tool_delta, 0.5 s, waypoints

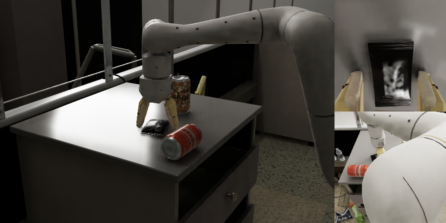R -30 439 1095, 0 100 1, -97 -1 25, 90. Camera 448, 0 34 94, 100 0 0

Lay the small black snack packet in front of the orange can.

R500500497500500500466
